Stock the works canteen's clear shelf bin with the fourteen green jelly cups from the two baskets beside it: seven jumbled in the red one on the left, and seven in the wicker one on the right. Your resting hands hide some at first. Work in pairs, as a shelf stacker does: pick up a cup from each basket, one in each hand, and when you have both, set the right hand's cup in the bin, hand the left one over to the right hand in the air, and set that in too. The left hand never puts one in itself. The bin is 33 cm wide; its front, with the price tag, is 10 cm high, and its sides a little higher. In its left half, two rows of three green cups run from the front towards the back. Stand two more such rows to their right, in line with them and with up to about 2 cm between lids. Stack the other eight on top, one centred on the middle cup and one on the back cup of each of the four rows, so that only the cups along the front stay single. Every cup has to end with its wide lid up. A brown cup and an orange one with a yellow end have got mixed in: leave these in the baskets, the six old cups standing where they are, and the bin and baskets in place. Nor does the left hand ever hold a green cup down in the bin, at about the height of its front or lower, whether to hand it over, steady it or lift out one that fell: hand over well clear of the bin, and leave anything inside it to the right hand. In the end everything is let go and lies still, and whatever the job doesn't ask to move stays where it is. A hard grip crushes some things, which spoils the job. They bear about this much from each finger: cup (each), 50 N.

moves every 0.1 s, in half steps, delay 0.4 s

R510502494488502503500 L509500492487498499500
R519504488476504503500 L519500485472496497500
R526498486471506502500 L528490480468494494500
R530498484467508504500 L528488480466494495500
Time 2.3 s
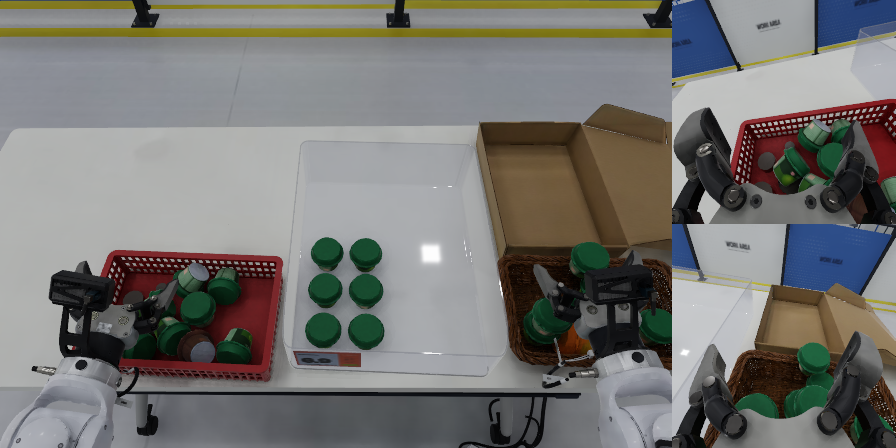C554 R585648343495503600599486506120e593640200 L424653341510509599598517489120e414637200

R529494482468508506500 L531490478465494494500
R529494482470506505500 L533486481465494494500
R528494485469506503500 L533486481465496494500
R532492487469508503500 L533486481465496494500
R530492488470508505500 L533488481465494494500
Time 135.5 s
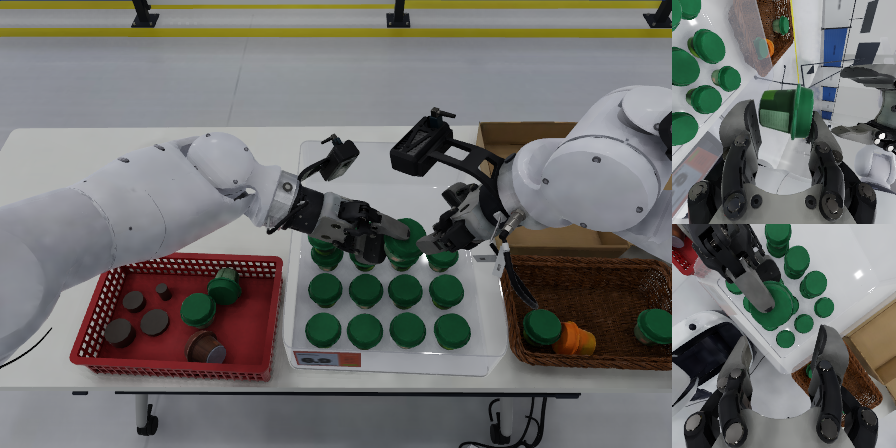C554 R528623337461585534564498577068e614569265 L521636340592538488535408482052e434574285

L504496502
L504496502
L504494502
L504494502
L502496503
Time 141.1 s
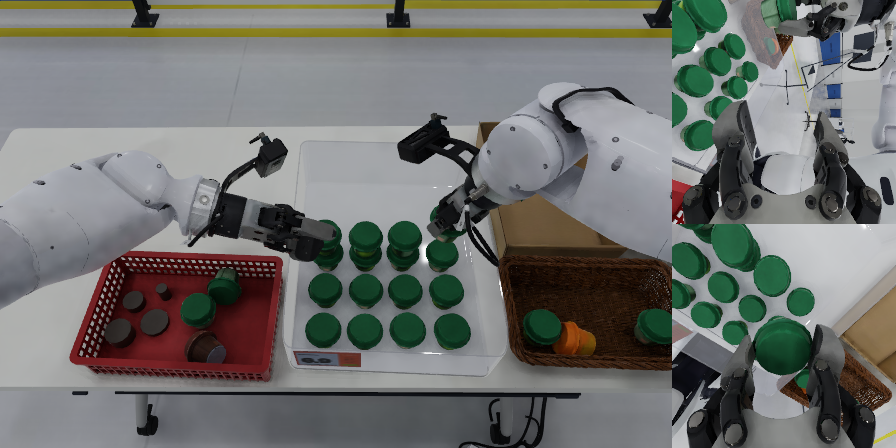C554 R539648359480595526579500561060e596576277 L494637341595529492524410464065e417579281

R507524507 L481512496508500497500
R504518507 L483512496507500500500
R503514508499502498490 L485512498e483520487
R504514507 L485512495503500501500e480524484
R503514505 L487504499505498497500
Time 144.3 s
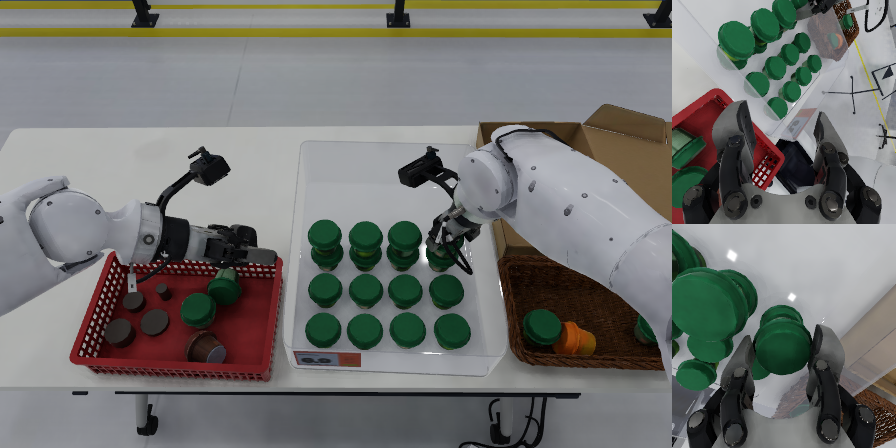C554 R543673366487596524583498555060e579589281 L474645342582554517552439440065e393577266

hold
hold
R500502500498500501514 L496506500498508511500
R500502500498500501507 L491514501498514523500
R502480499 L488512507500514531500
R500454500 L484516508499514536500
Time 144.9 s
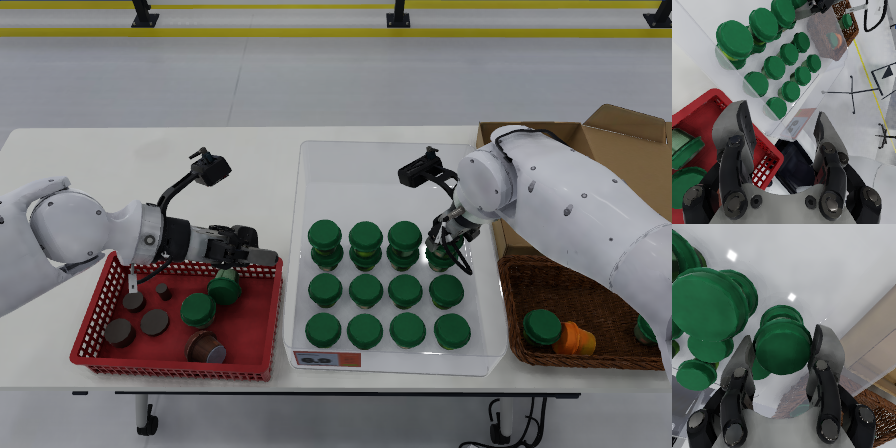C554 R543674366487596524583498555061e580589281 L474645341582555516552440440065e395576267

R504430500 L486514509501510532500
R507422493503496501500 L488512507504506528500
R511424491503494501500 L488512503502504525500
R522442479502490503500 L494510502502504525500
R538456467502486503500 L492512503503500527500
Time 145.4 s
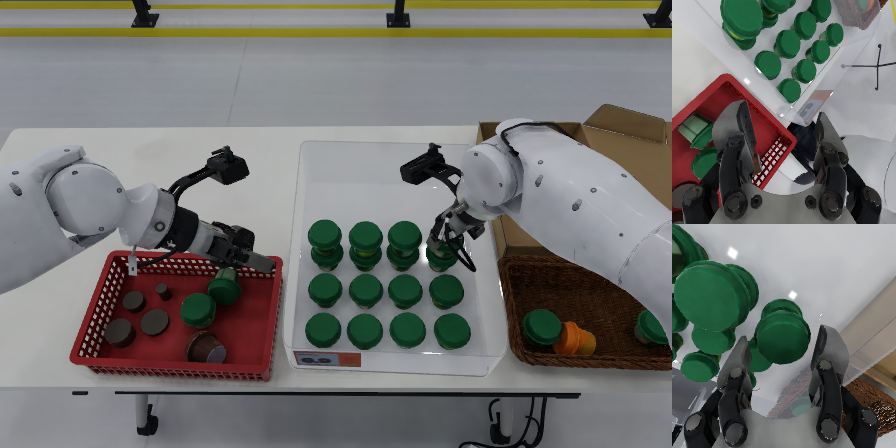C554 R544666365487597523583498555068e585585280 L471649342565575507560454434065e399573271

R552464458502484503500 L491512501503500524500e509494506
R526474474504488502500e549496473 L494506499502502515500e504500502
R530486472503488501500e547502473 L498506501501498513500
R535492459502484503500 L497510502503494519500
R557494452502484503500 L496510500505494523500
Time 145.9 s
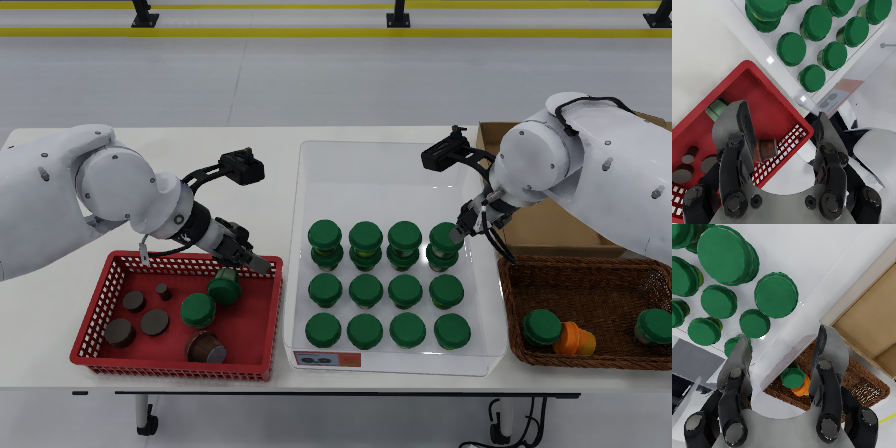C554 R553654357483596523578499563068e599579275 L468653343548588508568470433065e403569273

R535492469502488503500 L497506499502498515500
R533494470503488501500 L496506498502496515500
R542494462504484502500 L490510504503490519500
R556498453502484503500 L493510500502492522500
R536496470501490502500 L497506499502496515500
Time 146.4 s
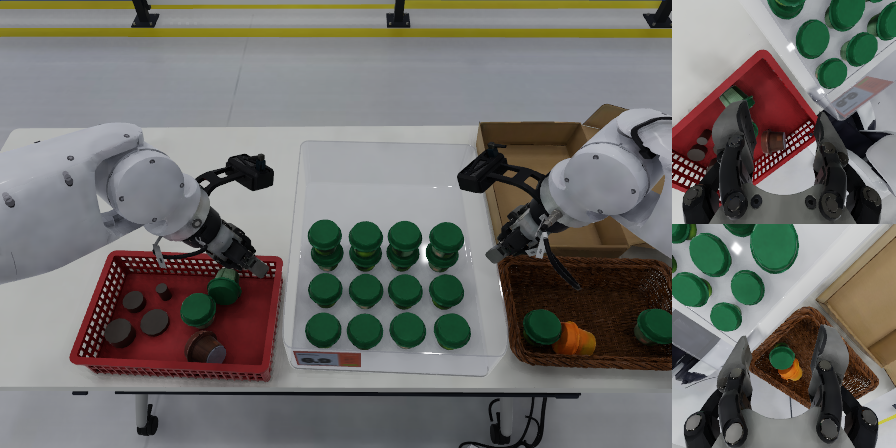C554 R562653348479595522571499570068e612579266 L467654344535593512573481435065e405567275

R533500470503490501500 L497506499501494513500
R542502462504484502500 L492510503502488518500
R557508452502484503500 L494510502503486519500
R536506470501490502500 L497506499501492513500
R531524474501492502500 L494506499501492513500
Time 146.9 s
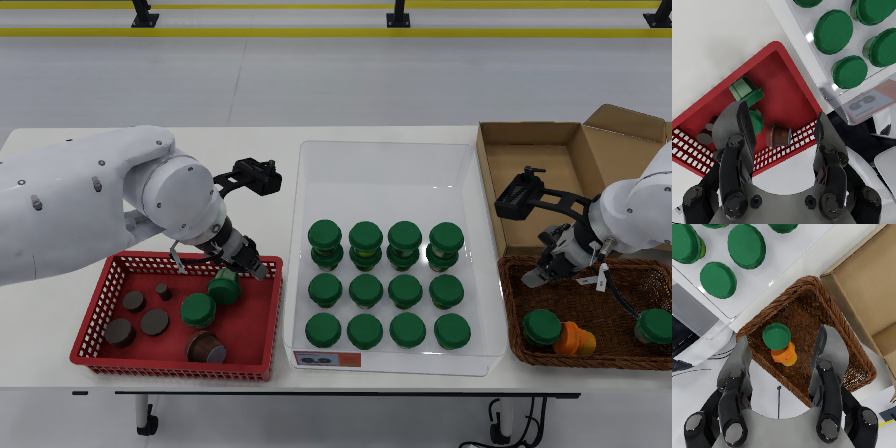C554 R571653339475595521562499578068e621578257 L464656344519597516581494441065e408565276

R530540469501488502500 L491508501502486518500e521506510
R544554461498488501500 L494508502503484519500
R519560478499492503500e505528485 L497510502501480521500
R503562493e495530503 L493510504501480521500
R494550502 L492510503501484516500
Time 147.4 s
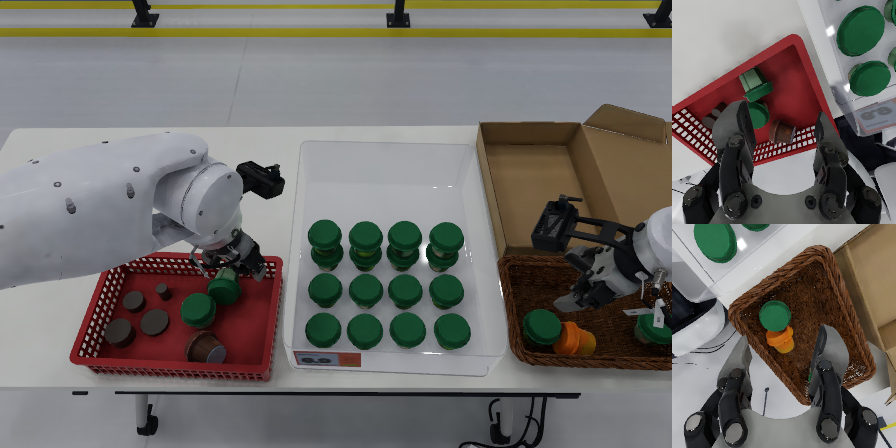C554 R582658330472594520553498585068e627579248 L462658345502598520587508451065e413565279

R498524504 L489512502499480517500
R502508503 L488512500498472523500
L489516502497470525500
L488518503498470523500
L486522504500480514500
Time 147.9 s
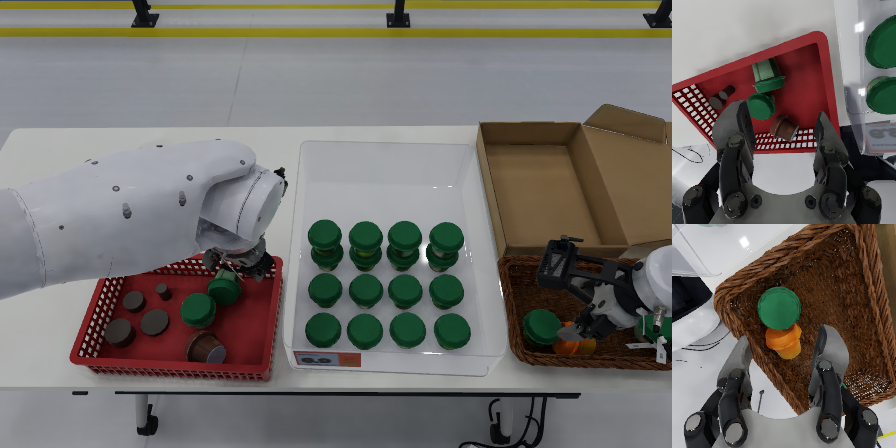C554 R583670327470594518550499587068e628583246 L460660345483597519591523466065e423566282

L489520505500490507500
L488518503499494503500
L492516503
L492516503499496503500
L494514502
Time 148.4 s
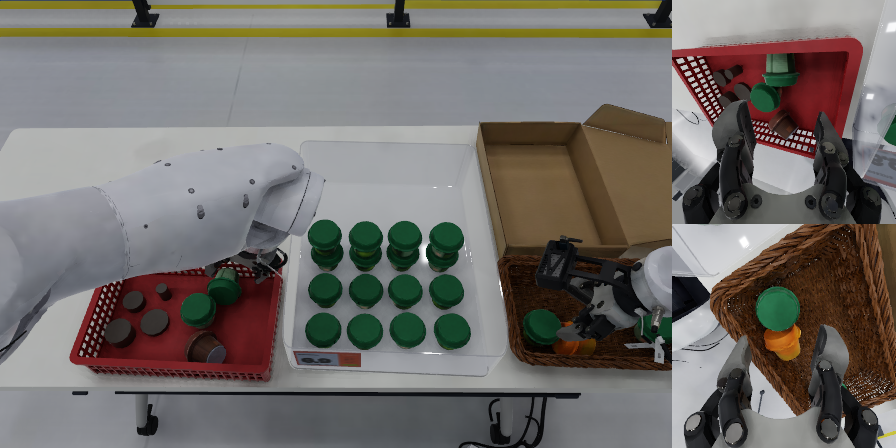C554 R584670327470594519550499586068e628584246 L458665345465593512592537484065e434570285

L494514502
L495508503
L498504501
hold
hold
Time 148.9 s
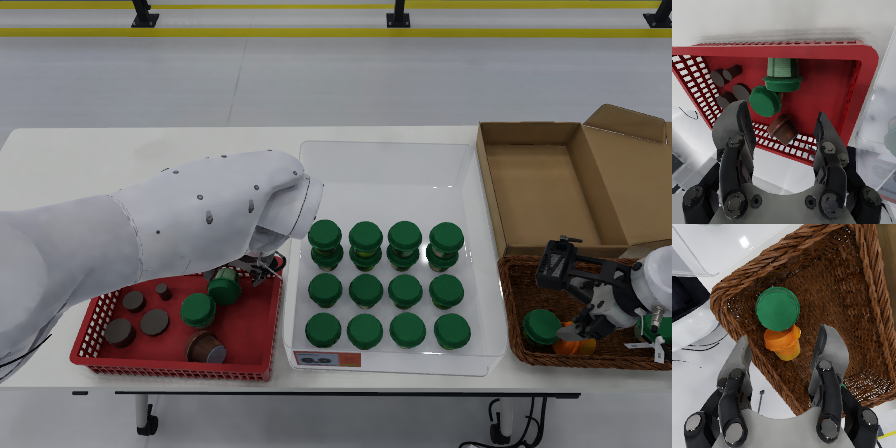C554 R584670327470594518550499586068e628584246 L456668346463592511591538486065e436573286

hold
R496510500500500500505 L495514503503500505500
R490520504500500500505 L489526505505502508500
R484534505 L481544507510506512500
R485540507 L476546511511506514500
R489532502 L483538503506504510500
R494526502 L484528505503502505500
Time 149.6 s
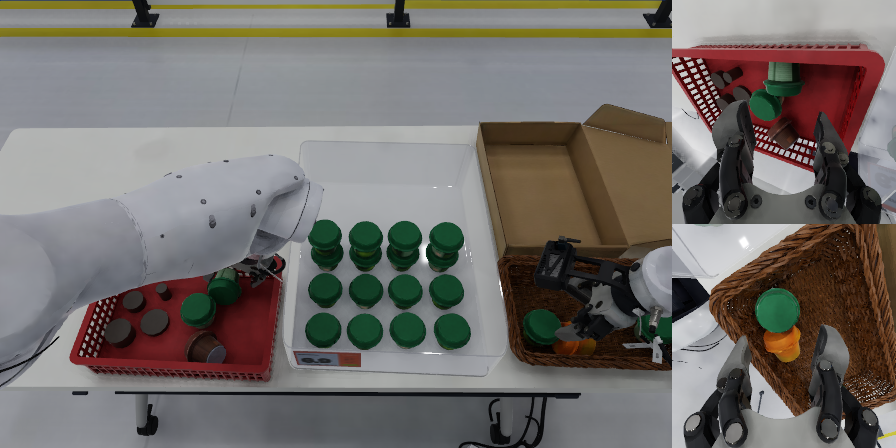C554 R582671328470593519550499587071e627584247 L455671346461591513590541486065e437575286

R495524503 L484524508
R497522502 L485522507
R498518501 L490518506503500501500
R498514501 L492514505
R498512501 L490514504
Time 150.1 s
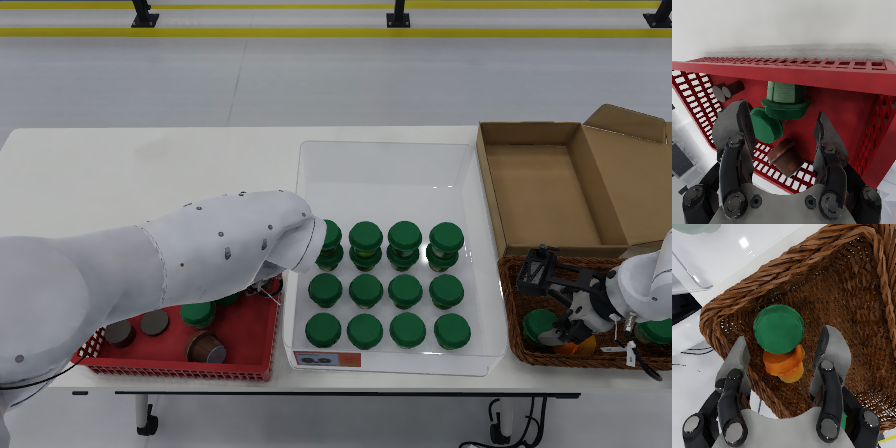C554 R579679329469593519550499587071e624587251 L451680348455587520587548486065e438581286

R498512501 L489512505
R498512501 L490512504
R498514501 L492512505
R500508500 L493508504
R502504499 L497506499
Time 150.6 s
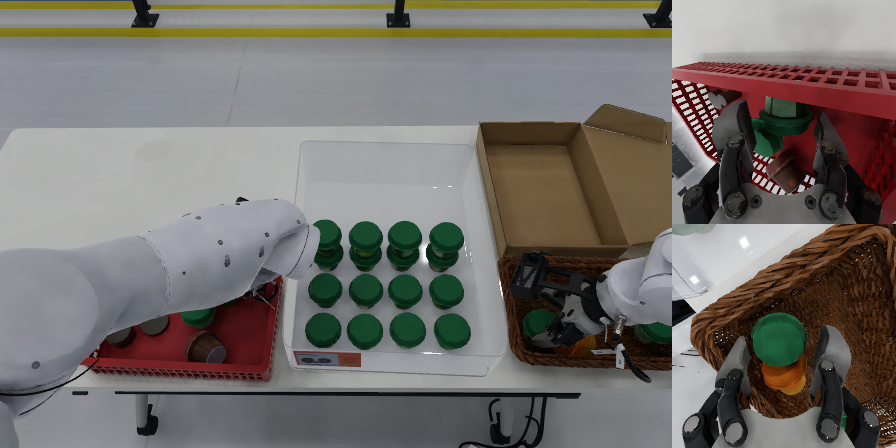C554 R579682330470593519550499587071e623589252 L449684349455587521587548487065e438584285

L498504497
L498504497
L498504497
L498504497
L498504497
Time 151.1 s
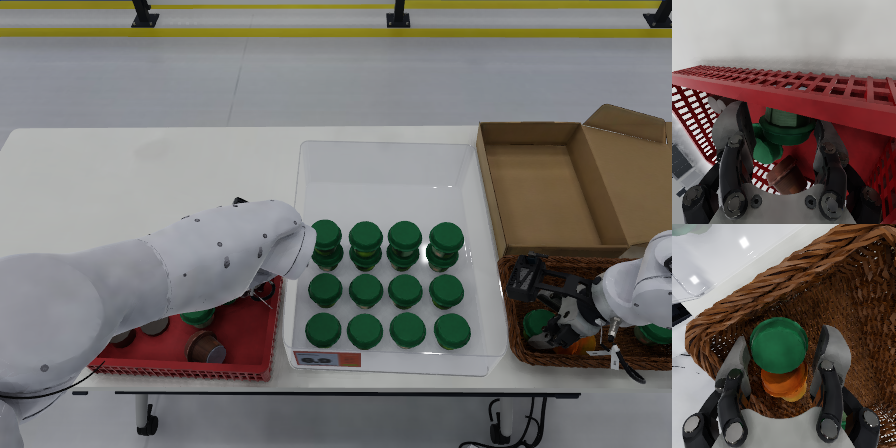C554 R578684330470593518550499587071e623589253 L448685350455587521587548487065e439585285

L498504497
R500500500500500500493 L498504497498500501493
R500500500500500500493 L498504497498500501493
R500498500500500500486 L500504496498500501486
R500498500500500500486 L500504496498500501486
R500498500500500500486 L501504494498500501486
R500498500500500500486 L504506491497500499486
R503478498500500500493 L509486487499500498493
R505460497500500500493 L515466486499500498493
R500426500502500499493 L518438491499494491493
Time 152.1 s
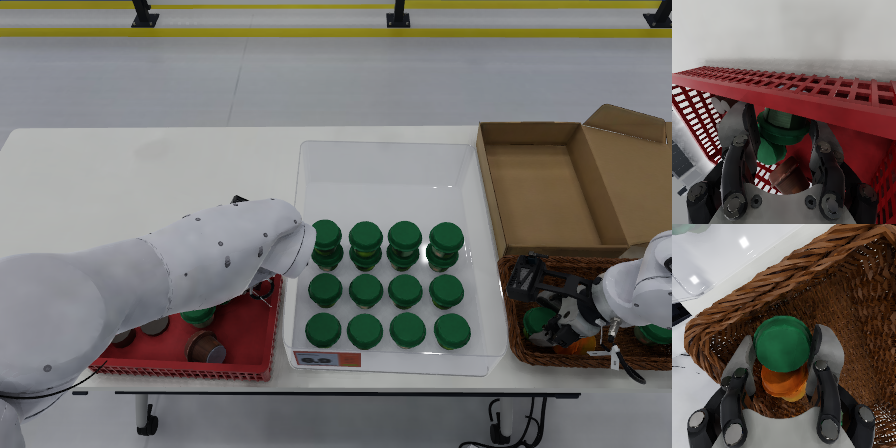C554 R578684330470593518550499587059e623589252 L447684351454586522586550487055e439584285

R492404503 L517424494500488486490
R482402509504504502490 L511438498501484483490
R476414511504508502490 L511460498502482480490
R474422507503508501490 L505470497502480480490
R483448506 L504478502501488487490
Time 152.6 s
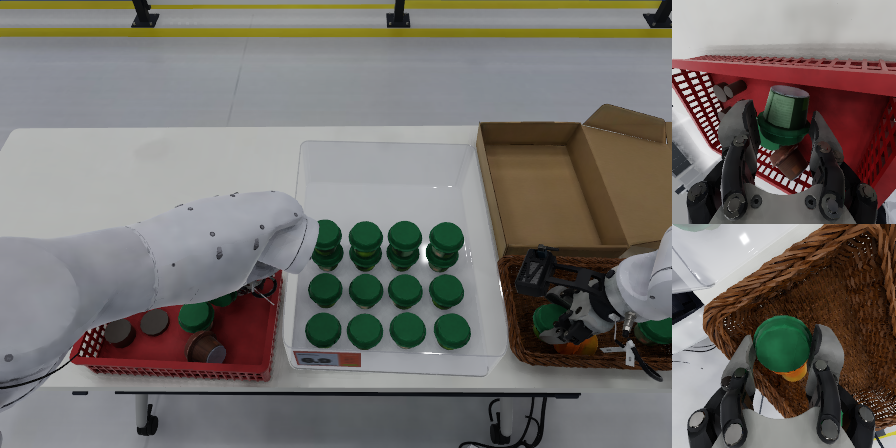C554 R579672328471594517551500586059e625585250 L450675348457588518589545490054e435579285

R473454510503508501490 L504480502501490487490
R461450510500514500490 L504480500501484483490
R445436514501512502490e490500518 L501474502502480480490
R436448515503512501490e484504524 L506474501502482480490
R427464515502514503490 L504474502500482481490
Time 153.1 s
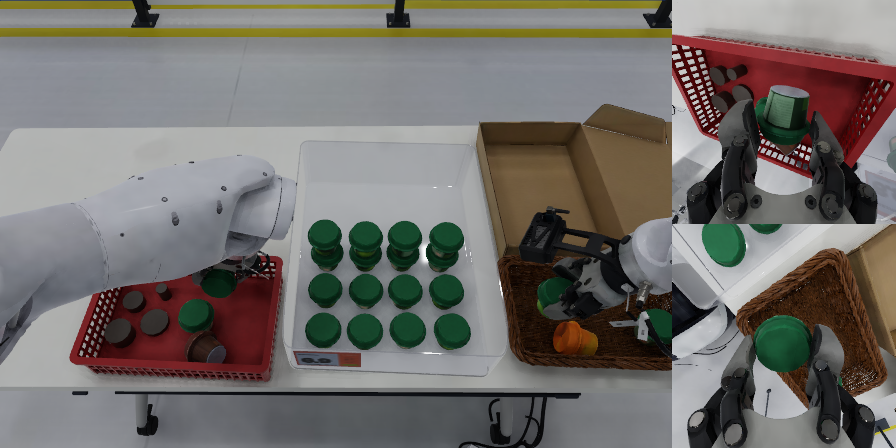C554 R574656330473594521559499581059e626581250 L451668346469594513595531504054e426573284

R422472511501514502490 L503474501500482481490
R454480510500508500490 L502482503501488487490
R450484510501508502490 L502482503501488487490
R440488514500514500490 L506480498501484483490
R421484514503514501490 L502476499502480480490e471488488
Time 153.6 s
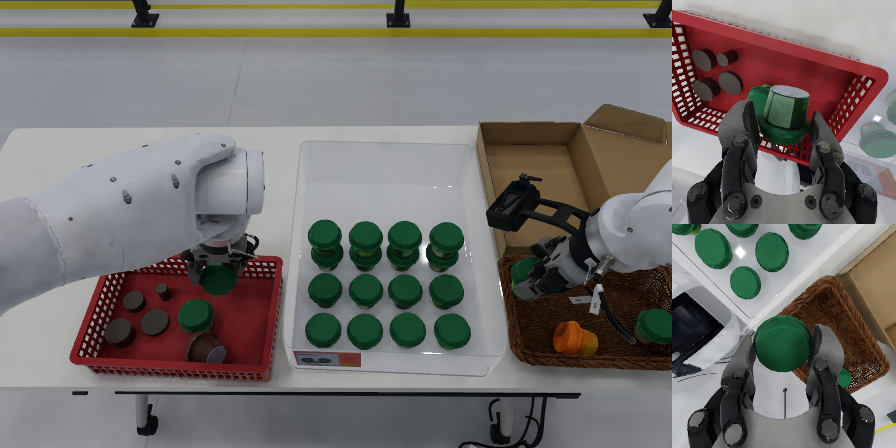C554 R561647333476594525569499572059e623580255 L451664346481598509597517518054e420572282

R452488509503508501490 L504484500500488486490e484484494
R453492511501508502490 L499482503501490490490
R439494515500512500490 L498480501500486486490
R422492516500514500490 L500476500502480480490
R454494510500508500490 L503484501501488487490
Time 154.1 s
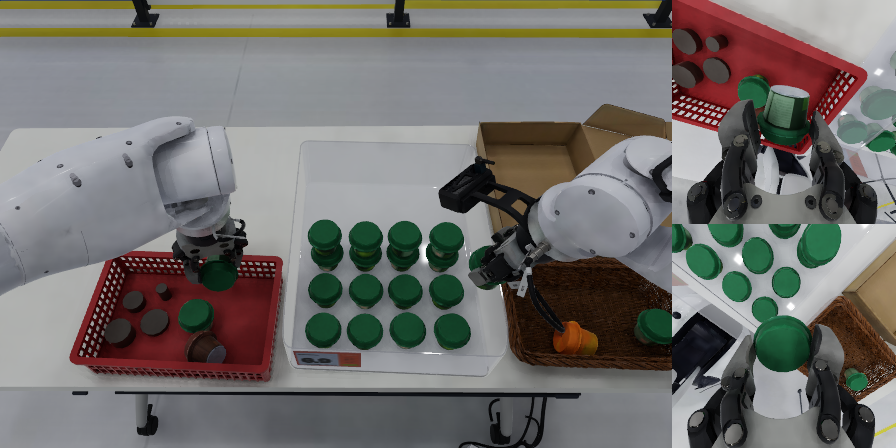C554 R547644336478594527575499566059e615580263 L452660346493599508595504530054e413572280

R454496513501510502490 L504484500500488488490
R441496516501514502490 L506480498499484484490
R421496514501514502490 L502476499502482480490e472490482
R453498511500510500490 L502484499501490487490e485482491
R453502511500510500490 L498482501501490490490
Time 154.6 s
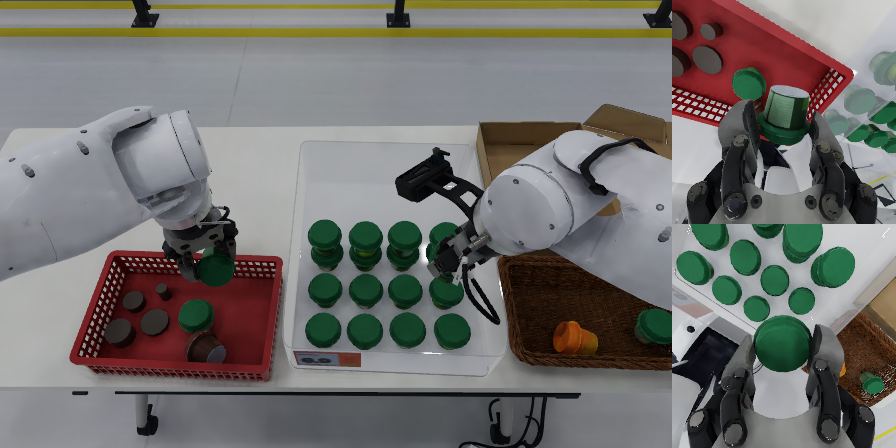C554 R535644339482594529583499556059e606581271 L452657345503600507591494541054e408571277

R441502516502514499490 L501480502499484484490
R423504513502514499490e429494530 L501476502502480480490
R454502510500510500490 L502484499501488487490
R458502512500510500490 L503482498501490487490e486484490
R443504519501514502490 L504478500501486483490e484482486
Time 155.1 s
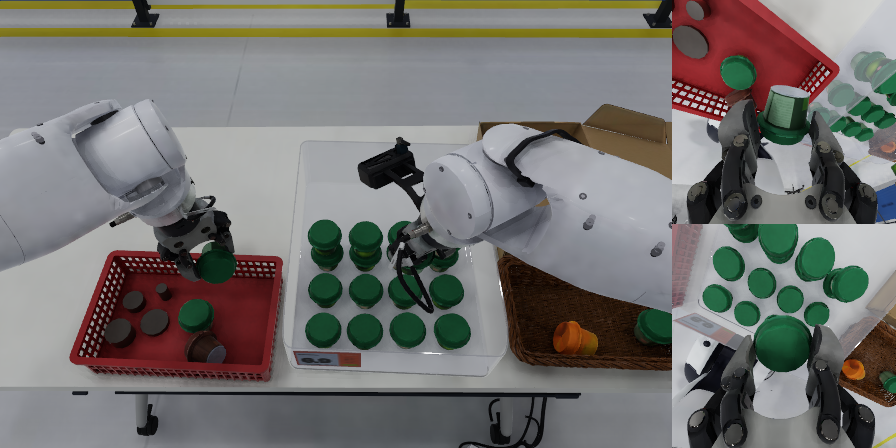C554 R519643342485594531588499547059e595581277 L452652345516598508583482553054e403570274

R421508514501512502490 L494476502501482483490
R454506510500508500490 L498484501500488488490
R459518510500506500490 L504482500500488488490
R452530514500508500490 L506478498501484483490e482488483
R442536509500506500490 L502478499501484483490e480482480
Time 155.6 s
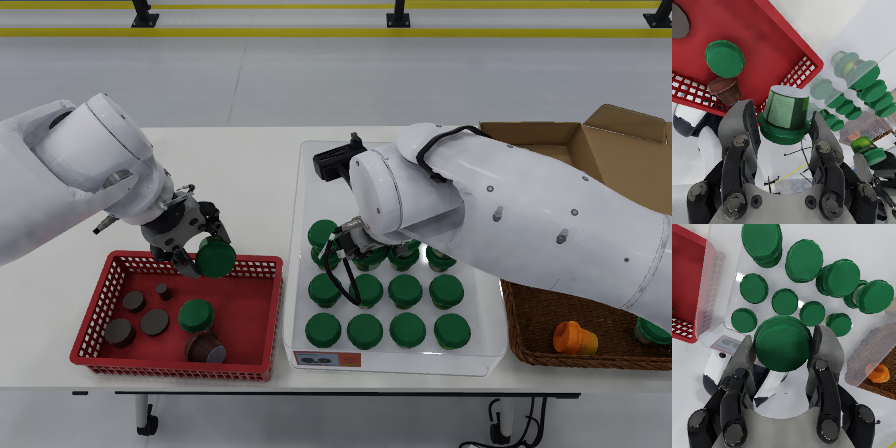C554 R503645345488594533593499537059e579582282 L451648344529595512571470564054e397569270

R465524508 L496484500501490490490
R483528506 L498484501501490490490
R492532505 L500482500501488487490
R491534501 L502482499501488487490e489484486
R491526501 L504486500500490488490e494476490
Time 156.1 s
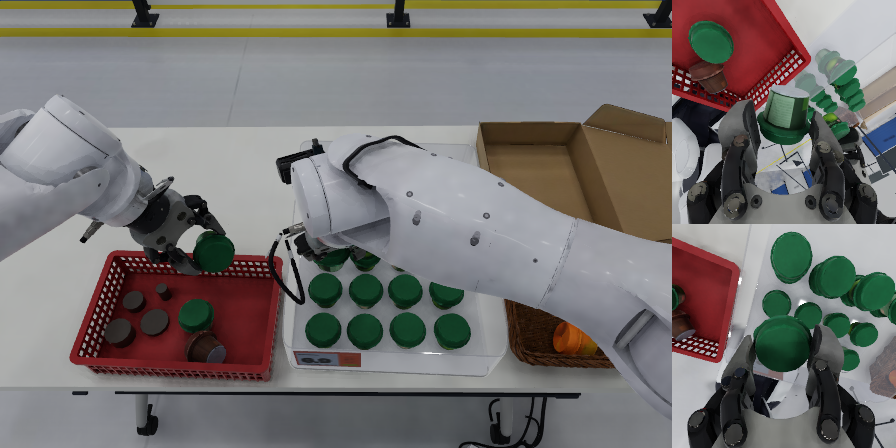C554 R493650347490594533595499533059e567585284 L452645344537591515560464571054e394568266

R491520501500502500490 L498488501500494493490
R494516502 L497490502501494494490
R497510502 L500486500501490490490
R498504501 L504480500501488487490e489488486
L503480501500488486490e488484484
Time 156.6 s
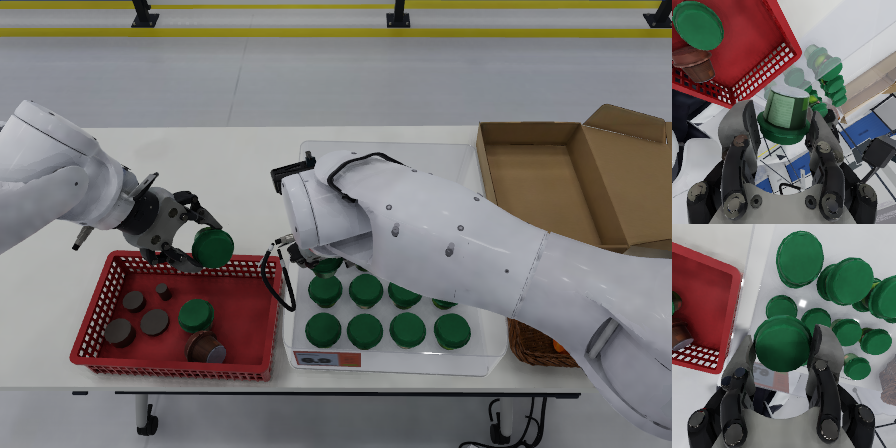C554 R491657347490594533595499532059e564588283 L452642344544588519550458576054e391567263

L498482501501490490490
L497490502501494494490
L503494501
L503494501
L501494502
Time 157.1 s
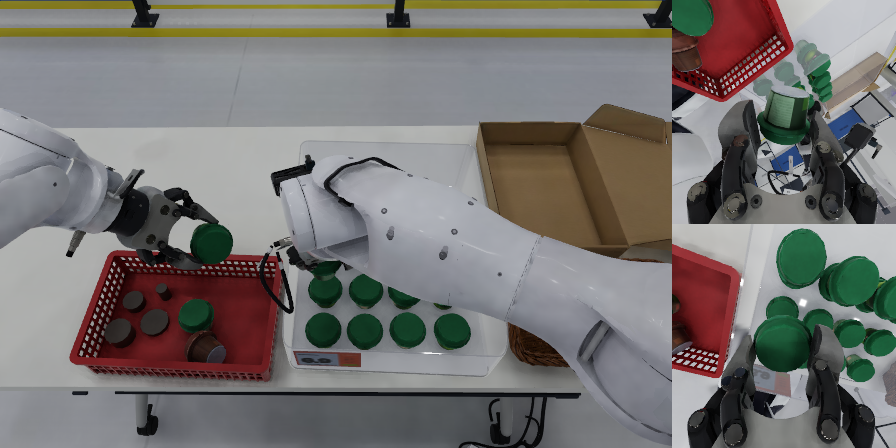C554 R491658347490594533595499531059e563589283 L452639343550583524538454581054e389565260

L501494502
L501494502
L501494502
L501496502
hold
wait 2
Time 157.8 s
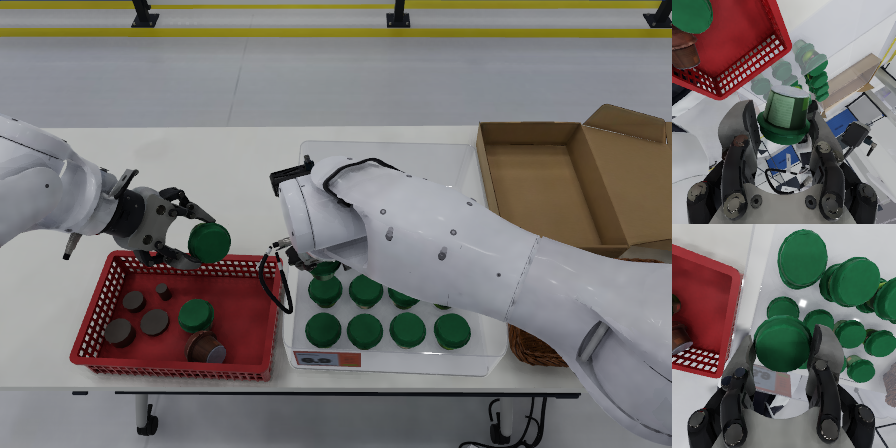C554 R491658347490594534595499531059e563589283 L452639343551583524537454581054e387566259

R499518503 L500488500501490490490
R500536504 L502478499501480478490
R502546503 L498480497499478479490
R504542502 L501486494498484485490
R503536501 L502488496499488487490
R503528501 L501492497500490488490
R503522501 L498496497500492493490
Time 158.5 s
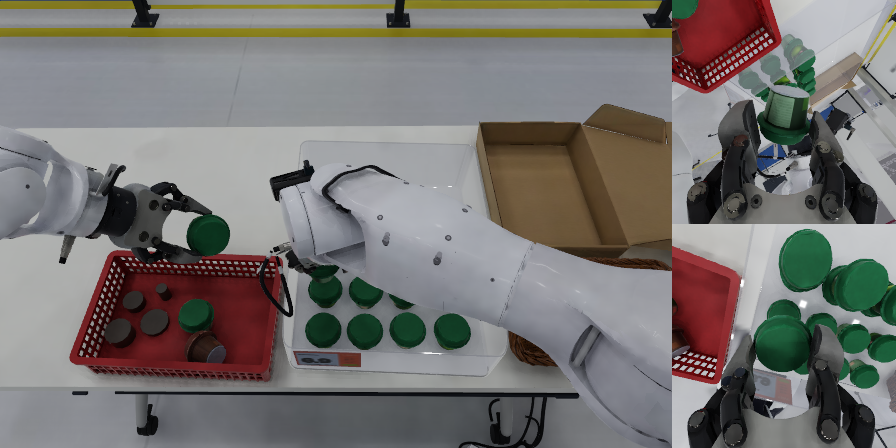C554 R491663348490594534595499532059e561591282 L452635343557577530522450584054e385566256

R503518501 L500494496500492493490e494492490
R503516501 L501492497499492491490e494492490
R500516500 L498494497499490491490
R500516500 L498494497499490491490
R502516499 L500494496499492491490
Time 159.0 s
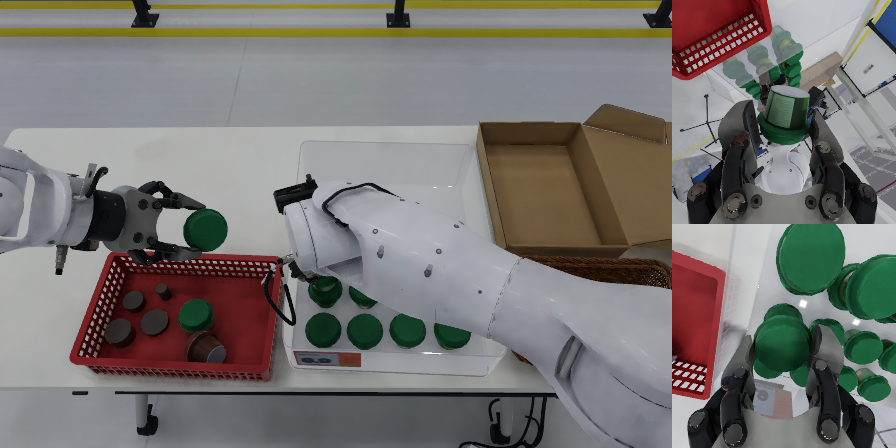C554 R491670348490594534595499531059e560595281 L453631343561570536509448585054e382567251

R503510501 L501498497500496496490
R503504501
hold
hold
hold
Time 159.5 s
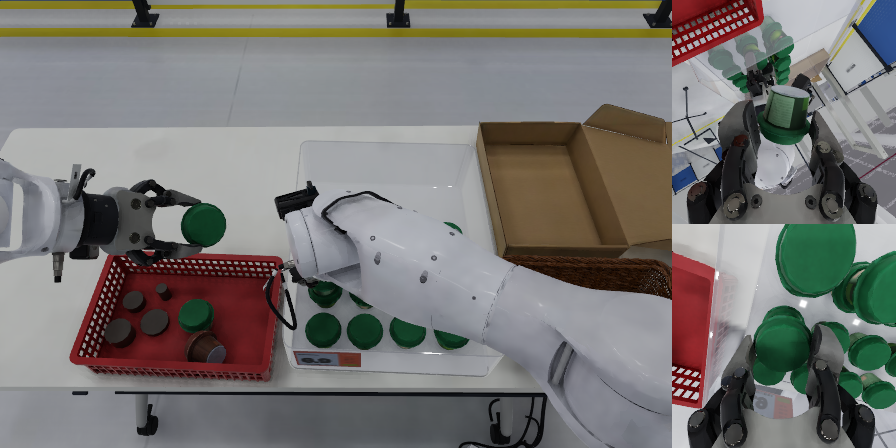C554 R491673349490594534595499531059e559596281 L452629343563566540500448585054e380567249

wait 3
R502502499499500498514
R502502499499500498508
R501478497500500500506
R498454497
R505430497500498504500 L514502500499496498490
R513424494503498508500 L531502500498494497490
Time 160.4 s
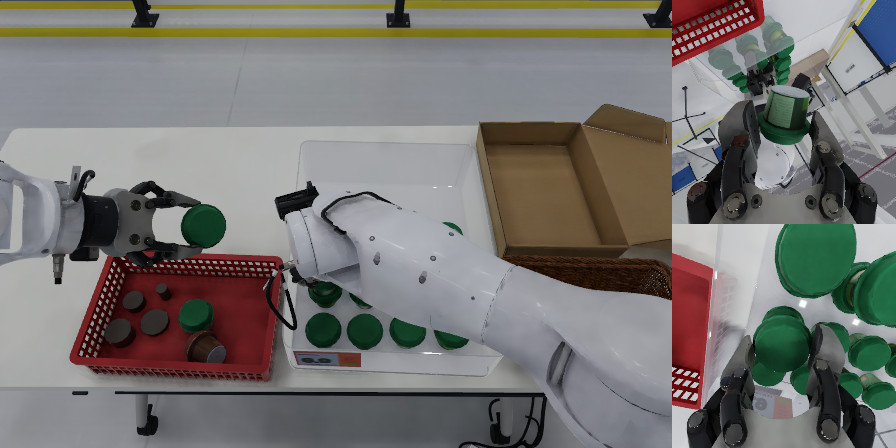C554 R492673349491594534595498531067e560596281 L452630343563566540500448586054e380567249

R517426494504498510500 L537502495498496497490
R522430486501494516500 L550504497498494497490
R530432484501492521500 L562506496498490497490
R538432485503494524500 L575506491495492496490
R517454489502496515500e554508485 L548504493
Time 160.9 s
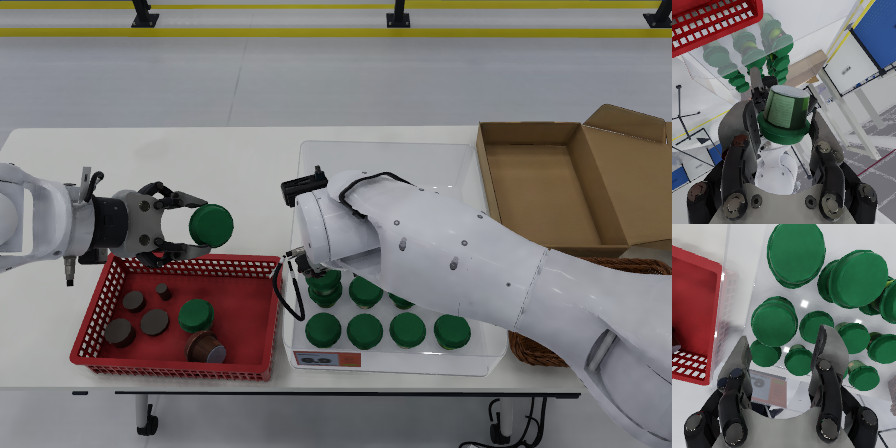C554 R495660347487593534595502532067e569592282 L457630343563566542496449586054e381567250

R517458489502494515500e548512482 L547504496498494497490
R523452481501492521500 L559506500498488497490
R541438486502496522500 L579508490497492495490e523520533
R520456490502496515500 L552504493498496497490e513520520
R520456490502494515500 L551504494497494495490
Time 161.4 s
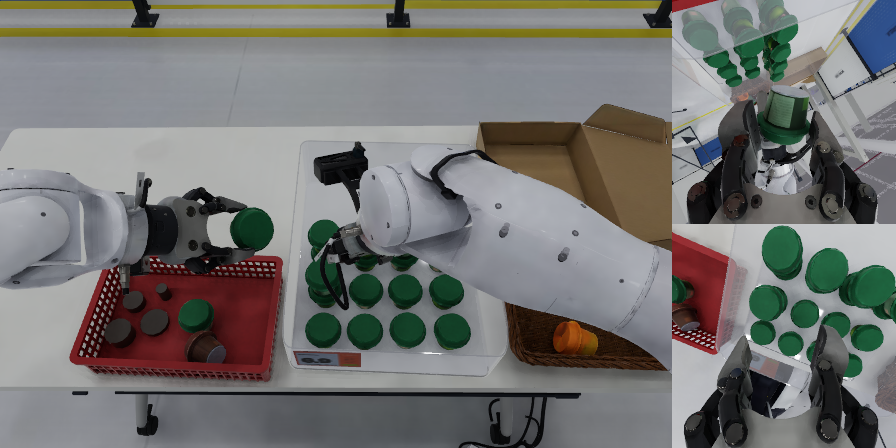C554 R502648343471590534592516537067e587591279 L469631343561565546486451586054e384568255

R527450483501494521500 L563504498497488495490
R541438486502496522500 L580508492496490493490
R522458491502496515500 L552506493498496497490
R518462491501496513500 L549504495498494497490
R519464488501496513500 L557504500498490497490
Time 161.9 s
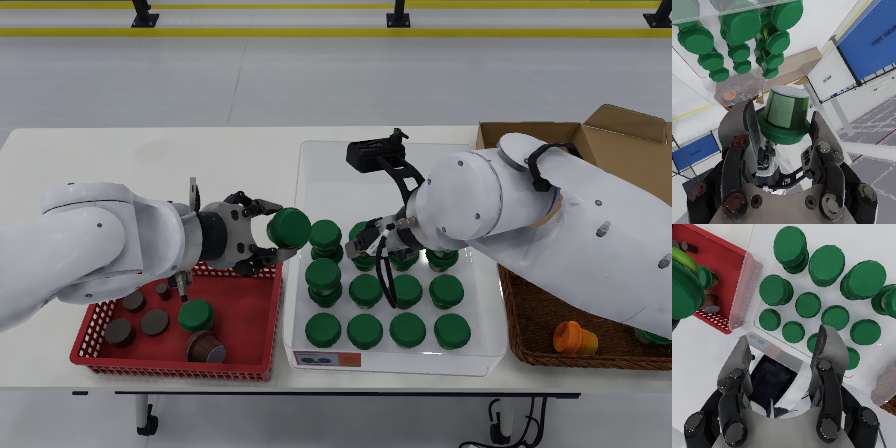C554 R511636340456584533587530540067e600592273 L485633342559564550477455586054e389570262

R525460494503498512500 L567506493497494495490
R516468492503496512500 L552504496498494497490e529526524
R507480496500498507500 L524502501e514522510
R502492499 L522500501499496498490
R497496499 L521502503499494498490
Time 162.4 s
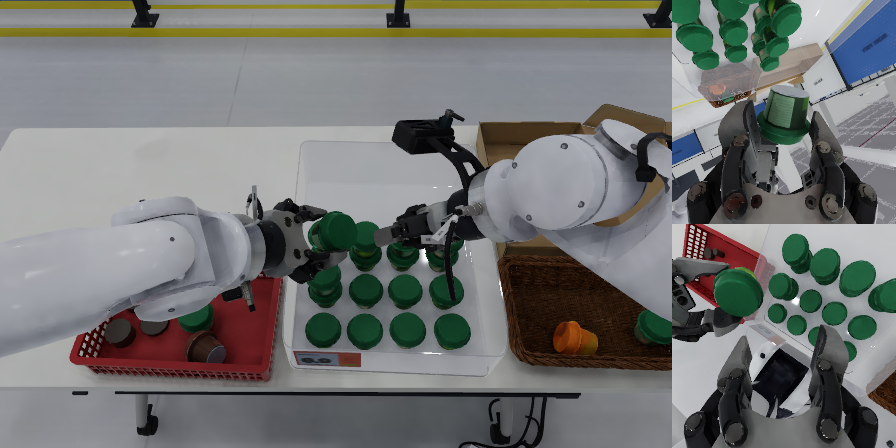C554 R518627338445577532581540543067e610592266 L500634340558563552469458585054e397573269

R498494501 L528502499
R498494501 L520502502499496498490
R498494501 L517500504
R498496501 L514500503
L514500503499498498490
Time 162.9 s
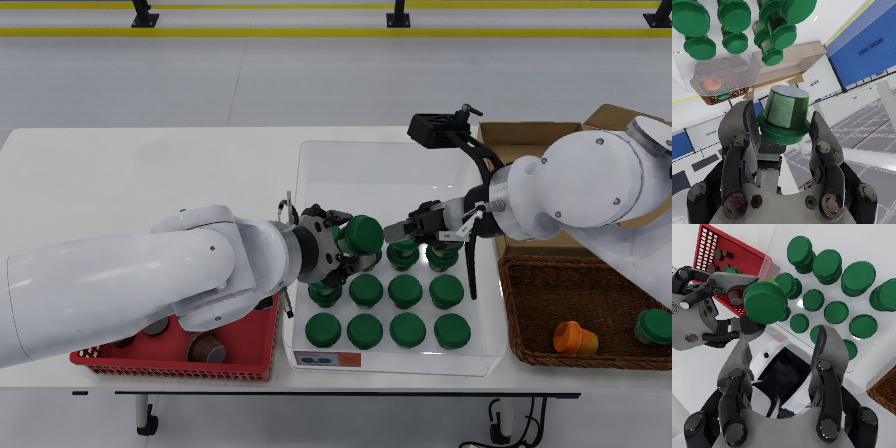C554 R519625337443575532580542543067e612592264 L506635340557563553465460585054e402576273

L514500503499496498490
L511500502
L507500503
hold
hold
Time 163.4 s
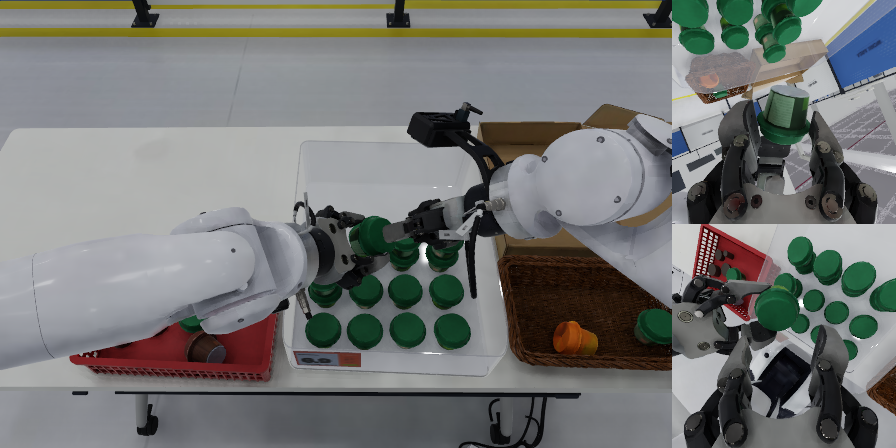C554 R519624337442575532579542544067e612592264 L510635340556563554463461584054e404577275

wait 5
R490512506
R480524513
R475534513
R479536511
R483530511
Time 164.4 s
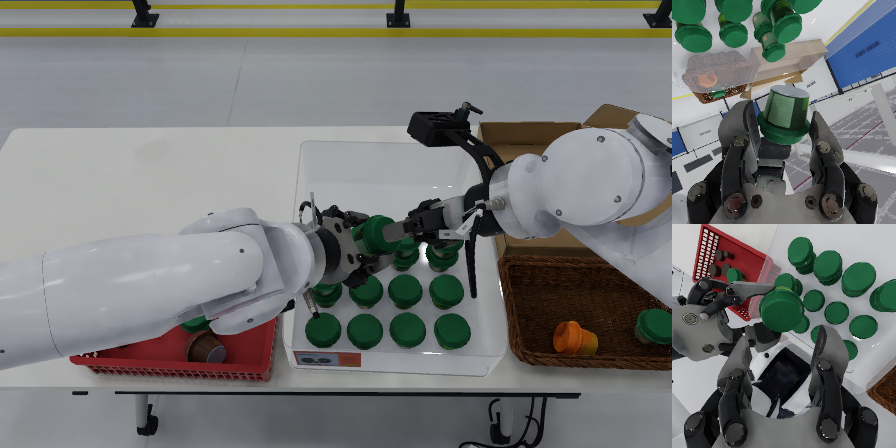C554 R518624338442575532579542544067e611592265 L511635340556563554462461584054e405577275

R488526507
R492520505
R493518504
R492518505
R493518504
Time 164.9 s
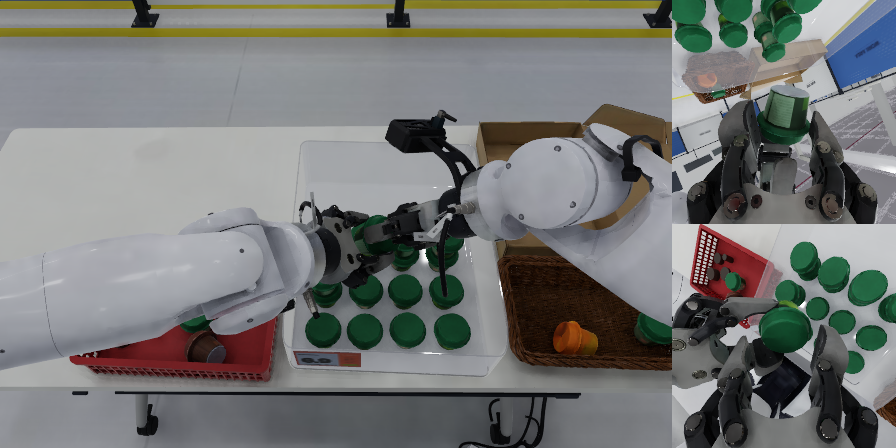C554 R513630341442575532579542544067e607594267 L511635340556563554462461584054e406577275

R493518504
R493516504
R497512502
R500508500
R503506501
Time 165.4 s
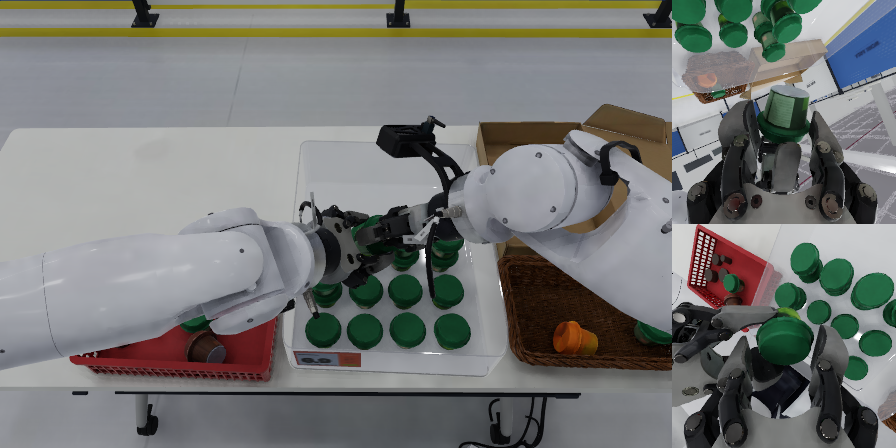C554 R511633342442575532579542544067e605595268 L511635340556563554462461584054e406577275

R502506499
R502506499
R502504499
hold
hold
hold
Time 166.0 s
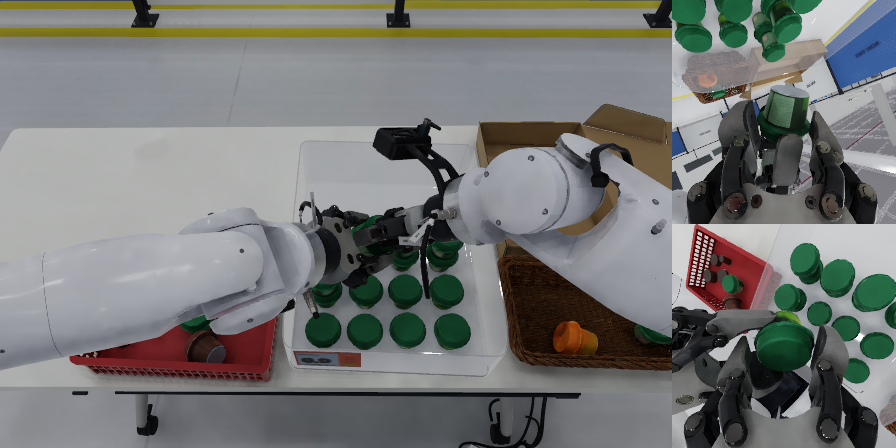C554 R510635342442575532579542544067e604596269 L511635340556563554462461584054e406577275

R500500500499500498493
R498500501499500498493
R498498501500500500486
R501498502500500500486
R501498502500500500486
R501498502500500500493
R500498500500500500493 L499500498500500500514
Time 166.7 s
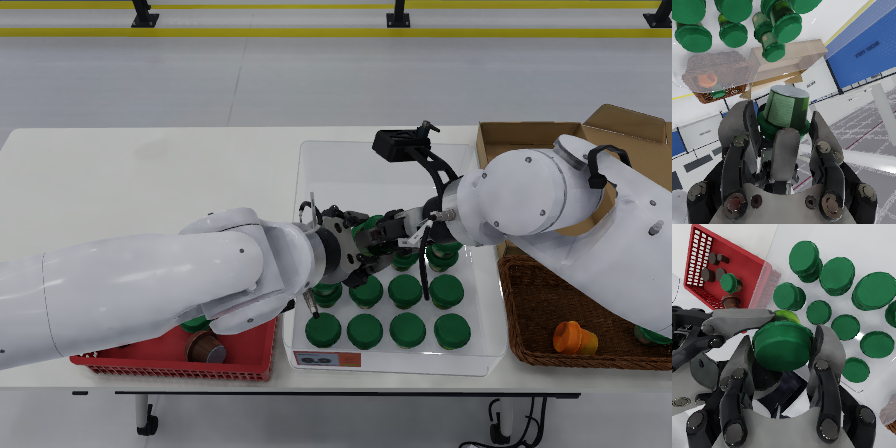C554 R510635342443576532580542543061e604596269 L511635340556563554462461584054e406577275

R500498500500500500493 L499500498500500500514
L499500498500500500511
hold
R514506508 L487486487502500499500
R528510515499500498490 L475474476502500496500
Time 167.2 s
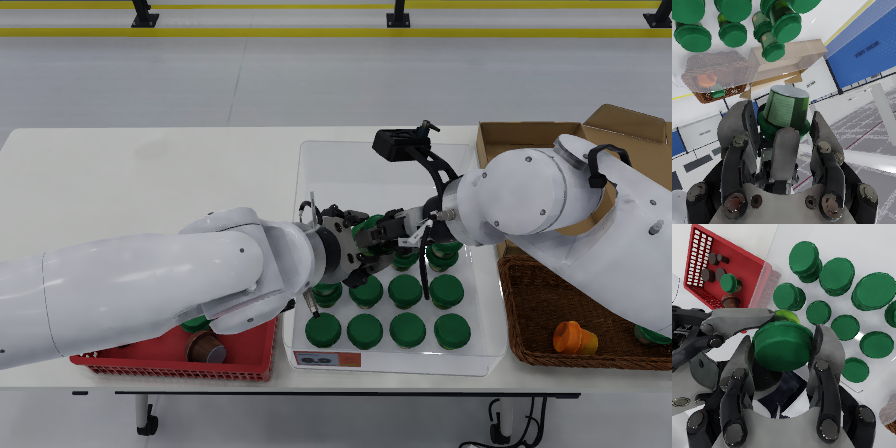C554 R510635342443576532580542544061e604596269 L511635340556562555462461584065e405577275

R523520514495500489490 L461464468504502495500
R505524508494498483490 L454458465505504497500
R493522504495496482490 L455460467503504498500
R496522505494496480490 L447474477511508498500
R495522503492496477490 L437488486517512501500e442510438
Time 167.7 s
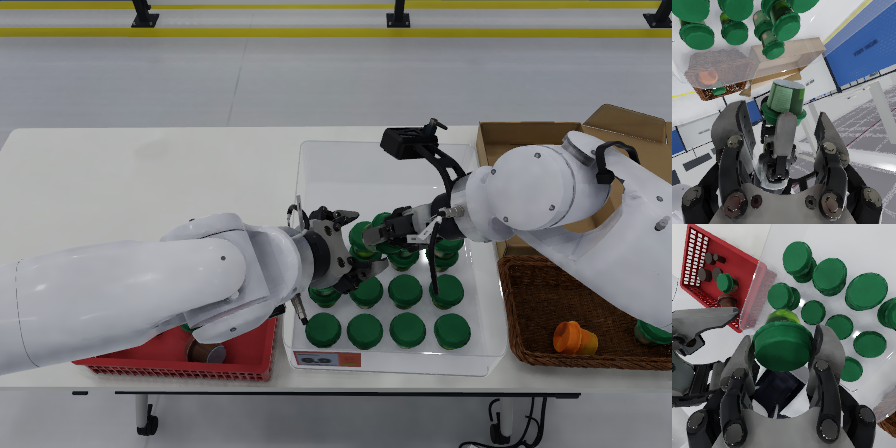C554 R514637344445578531581540543061e603595270 L506631336557561555461460583067e399576271

R493518504493496478490 L427502489517510504500e447514434
R494518506493496478490 L431500489518510505500
R494522506492496477490 L428500491520510509500
R493520504493498478490 L433504491518508510500
R496520505493498478490 L432506493517506513500
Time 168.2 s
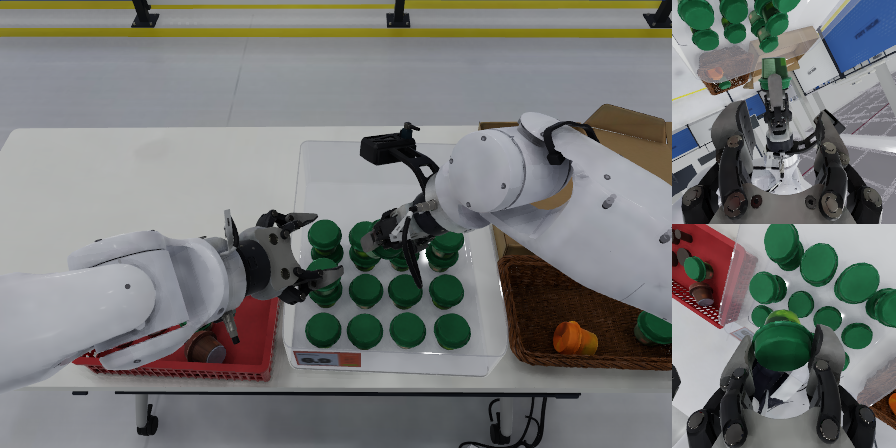C554 R512643345461589523586526544061e594590276 L490625331562554558469449580067e385574256

R496522505494496475490 L431508492520504516500
R494520506493496478490 L432508493517502515500
R496520505493496478490 L444522490512504519500
R499518506494498480490e445470514 L452532492510504520500
R495516503495498482490e450470510 L462534493506504517500
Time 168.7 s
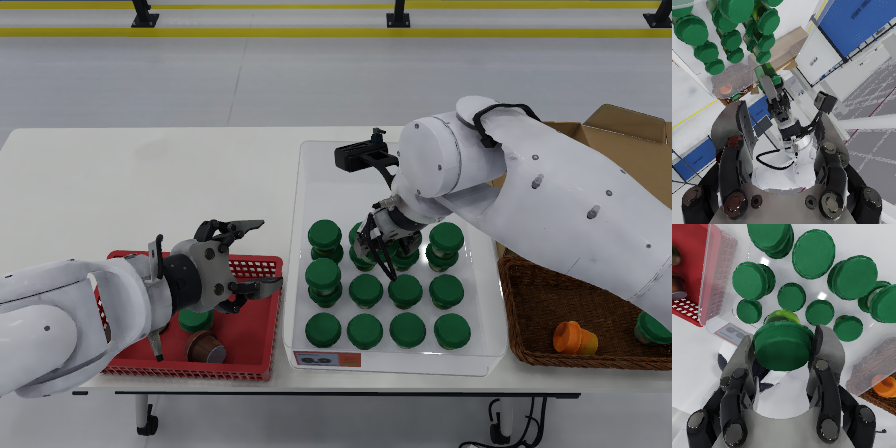C554 R511648346477596516588514545061e583586281 L473626330560549563479434572067e377575243

R504512510498498482490 L470532493504502514500
R502508503497498492490 L482518497502502506500
R501514502500500496490 L486518497500502507500
R501518502 L486520500501502509500
R499522498498500497490e485490502 L486522500501502509500
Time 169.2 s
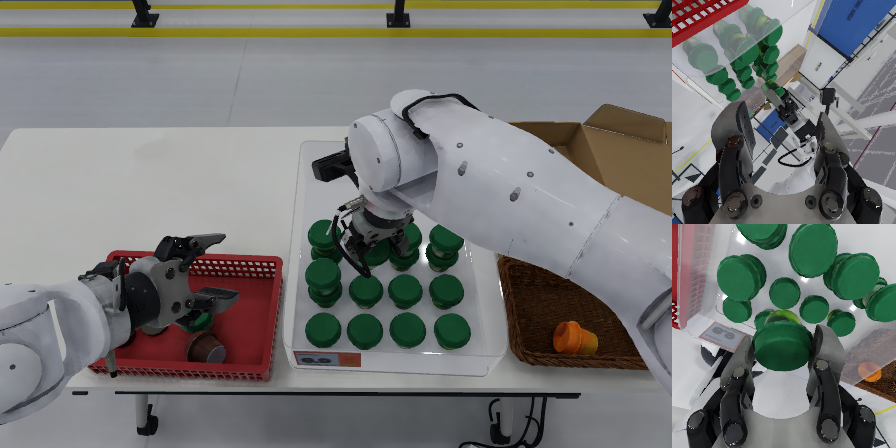C554 R509652346492599511588502547061e571581284 L462631329554552566492425566067e374575235

R500520500e485486502 L487520499501500509500
R506514506501498494490 L489518498501500509500
R504514502 L491516496500502507500
R497514499500498496490 L492516495500502507500
R499516498 L492514498499502506500
